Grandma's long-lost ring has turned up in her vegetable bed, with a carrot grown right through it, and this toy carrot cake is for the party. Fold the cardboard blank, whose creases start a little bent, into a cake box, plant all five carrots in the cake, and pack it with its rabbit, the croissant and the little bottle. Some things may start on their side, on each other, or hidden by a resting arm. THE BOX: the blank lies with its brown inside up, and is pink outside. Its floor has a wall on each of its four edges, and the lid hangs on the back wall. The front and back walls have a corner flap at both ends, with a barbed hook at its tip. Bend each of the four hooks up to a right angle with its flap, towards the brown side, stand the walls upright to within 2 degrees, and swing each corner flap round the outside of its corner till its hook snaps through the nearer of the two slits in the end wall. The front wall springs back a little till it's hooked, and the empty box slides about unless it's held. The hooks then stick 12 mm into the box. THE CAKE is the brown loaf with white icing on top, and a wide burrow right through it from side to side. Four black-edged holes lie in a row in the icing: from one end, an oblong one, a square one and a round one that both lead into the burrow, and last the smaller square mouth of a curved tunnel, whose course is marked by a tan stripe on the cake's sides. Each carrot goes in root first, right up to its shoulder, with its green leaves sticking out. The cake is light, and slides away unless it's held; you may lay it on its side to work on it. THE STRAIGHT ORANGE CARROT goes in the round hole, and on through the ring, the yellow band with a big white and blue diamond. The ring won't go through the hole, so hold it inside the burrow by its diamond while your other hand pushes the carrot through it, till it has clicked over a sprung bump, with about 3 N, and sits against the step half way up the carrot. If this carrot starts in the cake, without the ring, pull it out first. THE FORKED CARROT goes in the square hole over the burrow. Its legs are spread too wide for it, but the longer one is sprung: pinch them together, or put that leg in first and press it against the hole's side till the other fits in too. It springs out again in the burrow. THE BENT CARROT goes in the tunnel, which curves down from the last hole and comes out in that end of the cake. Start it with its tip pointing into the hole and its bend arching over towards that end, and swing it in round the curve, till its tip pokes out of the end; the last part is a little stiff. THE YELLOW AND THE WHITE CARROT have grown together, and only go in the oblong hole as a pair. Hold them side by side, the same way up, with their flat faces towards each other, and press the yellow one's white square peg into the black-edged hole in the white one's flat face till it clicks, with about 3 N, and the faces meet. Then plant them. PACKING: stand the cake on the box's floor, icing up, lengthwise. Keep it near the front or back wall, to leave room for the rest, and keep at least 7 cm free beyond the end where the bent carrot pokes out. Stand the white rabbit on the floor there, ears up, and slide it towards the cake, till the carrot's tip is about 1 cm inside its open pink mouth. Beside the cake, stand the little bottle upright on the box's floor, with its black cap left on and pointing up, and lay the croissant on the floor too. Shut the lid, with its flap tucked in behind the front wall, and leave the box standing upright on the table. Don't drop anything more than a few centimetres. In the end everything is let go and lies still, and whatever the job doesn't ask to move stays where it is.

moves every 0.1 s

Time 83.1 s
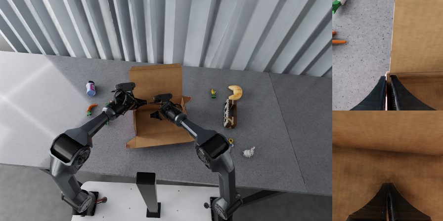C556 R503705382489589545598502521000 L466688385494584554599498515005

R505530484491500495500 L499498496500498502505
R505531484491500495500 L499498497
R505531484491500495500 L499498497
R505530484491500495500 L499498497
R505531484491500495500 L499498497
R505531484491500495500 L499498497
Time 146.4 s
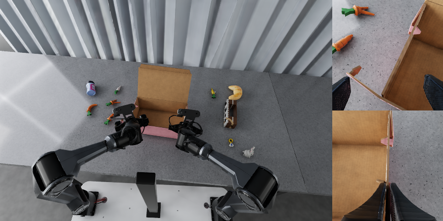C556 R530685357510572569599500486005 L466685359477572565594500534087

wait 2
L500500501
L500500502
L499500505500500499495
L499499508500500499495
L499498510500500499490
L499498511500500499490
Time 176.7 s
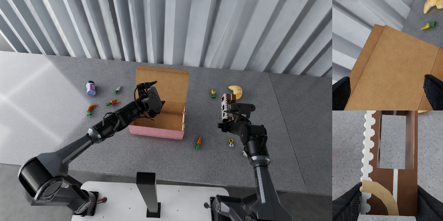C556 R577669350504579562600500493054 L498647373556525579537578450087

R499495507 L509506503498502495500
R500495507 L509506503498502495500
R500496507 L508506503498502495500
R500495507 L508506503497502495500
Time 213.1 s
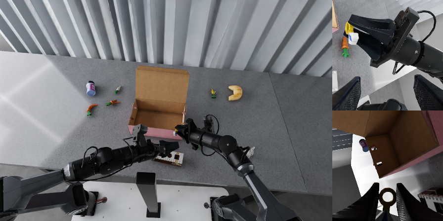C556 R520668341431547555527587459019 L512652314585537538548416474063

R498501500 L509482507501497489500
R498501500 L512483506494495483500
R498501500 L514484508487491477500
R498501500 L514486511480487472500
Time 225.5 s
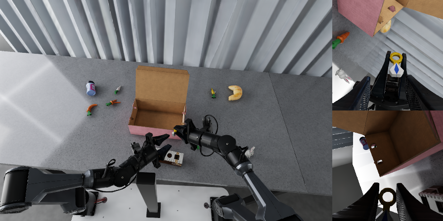C556 R518668341430546554526587458019 L510664326571526565477421557041

L501488504506499500500
L501488504506499499500
L501488505506499499500
L501487504506499499500
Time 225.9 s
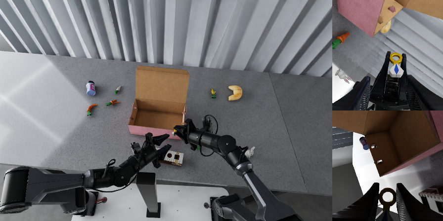C556 R518668341430547554526587458019 L510664326571526565477421557041

L501488504506500499500
L501488504506500499500
L501488504506499499500
L501488504506500500500
L501488504506500500500
L501488504506499499500
L501488503506500499500
L501488504506500499500
L501488505506499499500
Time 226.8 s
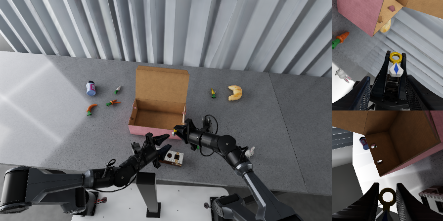C556 R518668341430546554526587458019 L510664326571526565477421557041

L501488504506500500500
L501488504506500500500
L501489504506500500500
L501488504506499499500
L501488504506499499500
L501488504506500499500
L501488505506499499500
L504486508507498500500
L508484512508496501500
L510482515509495501500
L511481517510494501500
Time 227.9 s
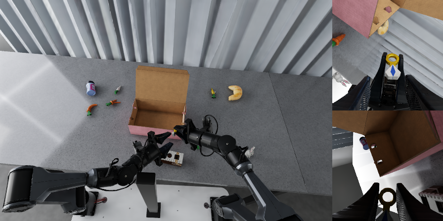C556 R518668341430546554526587458019 L512663329569526568477419554041

L508483512509496501500
L505484508507498500500
L507487509507499499500
L511488513506500499500
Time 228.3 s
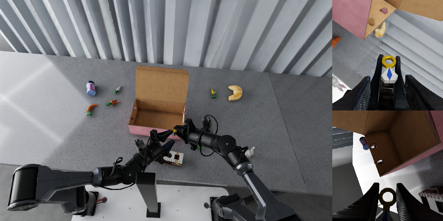C556 R518668341430546554526587458019 L514663331567525570477418552041

L512488514506500499500
L511487513507500499500
L509486509506500499500
L506486506506500499500
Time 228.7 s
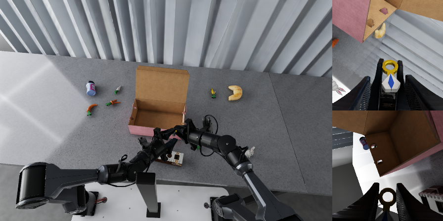C556 R518668341430546554526587458019 L516664333567525570477418552041

L504485505506501499460
L503485504506500499460
L503485504506500499475
L503486503506501499481
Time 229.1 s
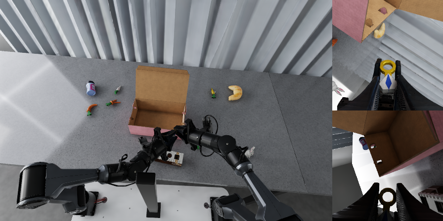C556 R519669341430547554526587458019 L516664334567525570477418552020

L503486503506500498481
L503486503506501499481
L503486503506501499490
L503486503506500499490
L503486503506500499490
L503486503506501499490
L502486503506500499490
L503486503506500499490
L503486503506500499490
L502485503506500499490
L502485503506500499490
L502486504506500499490
L502485504506500498490
L502485503506500498490
L503486503506500499490
L503486503506500499490
L502486503506500499490
L502486504506500499490
L502485504506500499490
L502486503506500499490
L503486503506501499490
L503485503506500499490
L503486503506500499490
L503486503506501499490
L502486503506500498490
L503486503506500499490
L503486503506500499490
L502486503506500499490
L502486503506500499490
L502486504506500499490
L502486504506500499490
R499500500499500500522 L502486503506500499490
R499500500499500500522 L503486503506500499490
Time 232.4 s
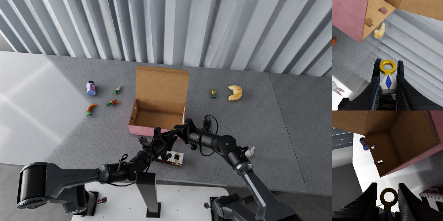C556 R518668341430546554525587457031 L516664334567525570477418552019

R500500500499500500516 L503486503506500499490
R501503499 L502486503506500499490
R501504499 L502485503506500498490
R501504499 L502485504506500498490
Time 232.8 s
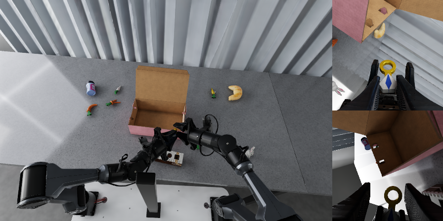C556 R518667341429546554523587456040 L516664334567525570477418552019

R501504499 L502485504506500499490
R502503498 L502485503506500499490
R503502497 L502485503506500499490
R513496491 L502485503506500499490
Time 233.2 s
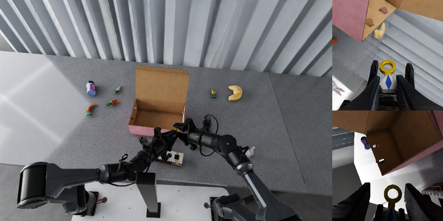C556 R519667340429546553523587456040 L516664334567525570476418552019

R523491485 L502485503506500499490
R525491484 L502485503506500499490
R521493486 L502485503506500499490
R513498493 L502485503506500499490
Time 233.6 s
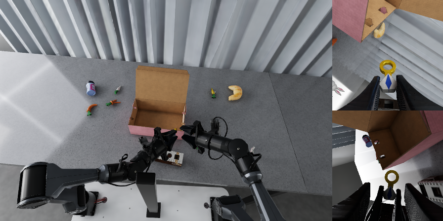C556 R525663335429546553524587457040 L517664334567525570476418551019

R507502498 L502486503506500499490
R504504501 L501489503505500499490
R503505503 L500493502
R503505503 L500496501
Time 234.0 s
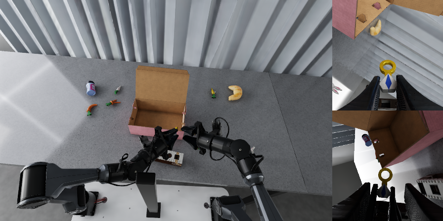C556 R525662334429546553525587458040 L517661334567522570477416549019

R503505503 L499497502
R503505503 L499497502
R503505503 L499497502
R503505503 L499497502
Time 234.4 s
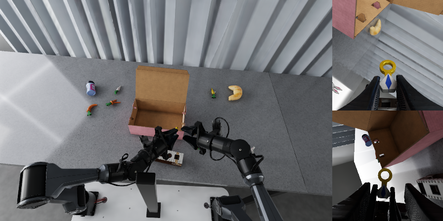C556 R525662334429546553525587457040 L517661334568522570477416548019

R503504503 L499497502
R502504502 L499497501
R502504502 L499498501
R501504502 L499498501
R501504502 L499498501
R501504501 L499498501
R501504501 L499498501
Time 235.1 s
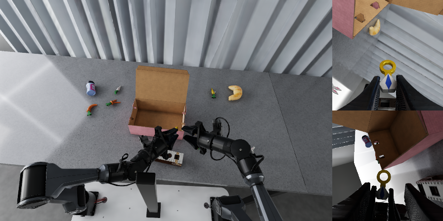C556 R526662334429546553525587458040 L517661334567521571476415548019

R501504501 L499498501
R500504501
R500504501
R500504501
R500504501
R500504501
R500504501
R500504501
R500503501
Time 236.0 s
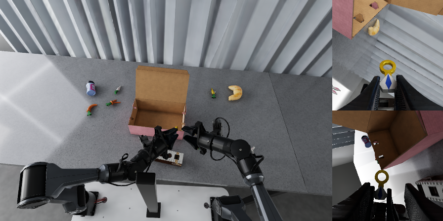C556 R526663334429546553525587458040 L517661334567521571476415548019

R500502501
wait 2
R500491500 L500489500
R500480500499500499500 L500478500
R501499494493497489500 L500465496502502505490
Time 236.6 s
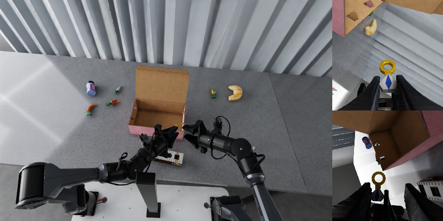C556 R527660335431548553527586457040 L517656335566520572476415546019

R502525487487494480500 L500458491503503509490
R510552482483493468500 L501477481510507521490
R519565481482493461500 L502499471515511531490
R531564487488494456500 L503517465520515539490
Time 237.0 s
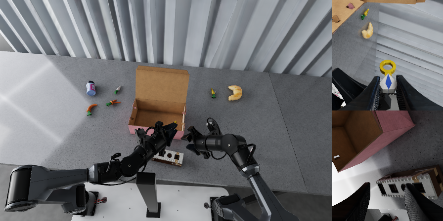C556 R529677328448578534557562446040 L515648331564524573497406535019

R538560493494495453500 L502524464522516541490
R530536500499497468500 L503520473515513529490
R520517503501500482500 L505514483507509516490
R511505503502501493500 L507509489501507506490
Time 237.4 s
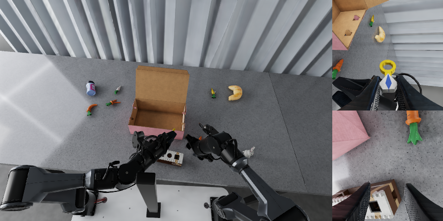C556 R536688326473592527575538446040 L514652326562530573525405518019

R508502503502500496500 L508507490500506503490
R507501503502500496500 L508506490500507503490
R507501503502500496500 L508506490500507502490
R507501503502500496500 L509506490500507502490
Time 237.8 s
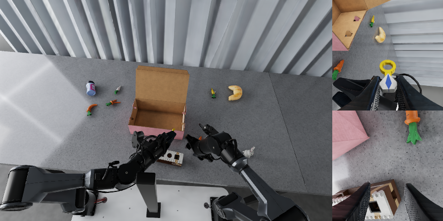C556 R536688326473592527575538446040 L513652326562530573526405518019

R507501503502500496500 L509507490499506502490
R507501503502500496500 L509506490499506502490
R507500503502500496500 L509506490499507502490
R507500503502500496500 L510506490500507502490
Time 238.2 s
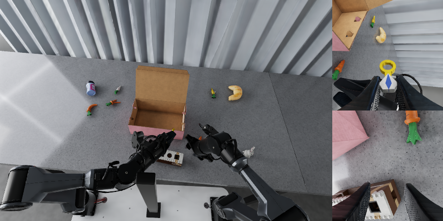C556 R536688326473592527575538446040 L513653326561531573526405518019

R507500503502500496500 L510505490500507502490
R507500503503500496500 L510506490500507502490
R507500504503500496500 L510506490500507502490
R506500503502500497500 L510506490500507502490
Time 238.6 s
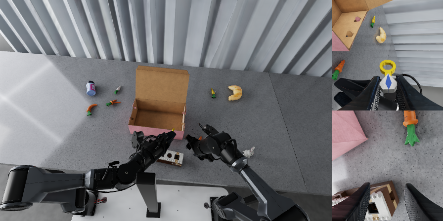C556 R536688326474593528576537446040 L513653326561531573526405518019

R505500503 L510505490500507502490
R504500502 L510505490500507502490
R504500502 L510506490500507502490
R504500502 L510506490500507502490
R504500502 L510505489500507502490
R504500502 L510506489500507502490
R504500502 L510506490500507502490
R504500502 L510506490500507502490
R504500502 L509505490500507502490
R504500502 L509506490500507502490
R515513507505497483500 L507514481508511515490
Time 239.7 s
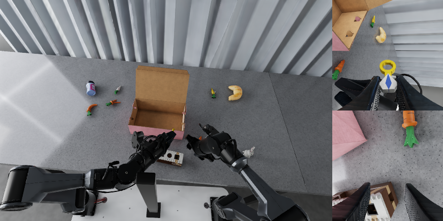C556 R537688327477593528577535447040 L513653325561531573527405517019

R526525512509493469500 L503523473516516527490
R528524521514491463500 L499532468523519537490
R524516528519489463500 L496537468524520540490
R515505526518491473500 L494541469524520541490
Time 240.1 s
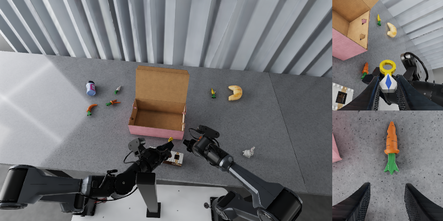C556 R544696332511591541592506461040 L510662317560536571564424485019

R509500521515493482500 L492543470524521542490
R507497514509496490500 L489546472524521542490
R506497508505498494500 L487548474524521542490
R506497505503499496500 L487545477523520539490
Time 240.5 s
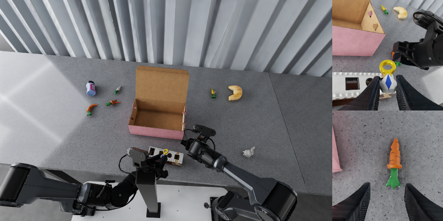C556 R544696335514587546593504464040 L504674311557541571581460458019

R507497504502499496500 L487542480522519536490
R507497504502500496500 L491543485518516528490
R507498504502500496500 L494546488515513522490
R507497504503500496500 L498555491509509515490
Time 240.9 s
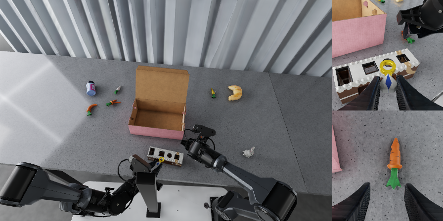C556 R544696335515588546593503464040 L500686307556542571581492442019

R507497504503499496500 L501562493505506509490
R507497504502499496500 L501549495502504505490
R507497503502499496500 L500532497501503503490
R507497503502499496500 L498517498501501503490
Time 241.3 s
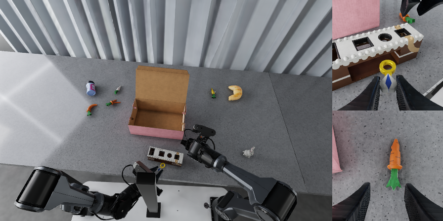C556 R544696335515587546593504464040 L501698306558543570578495438019

R506497503502500496500 L496511500501500504490
R507497503502500496500 L494510501501500504490
R507497503502500496500 L494509501501500504490
R507497503502500496500 L494509501501500504490
R507497503502499496500 L494510501501500504490
R507497503502500496500 L494510501501500504490
R507497503502500496500 L494510500501500504490
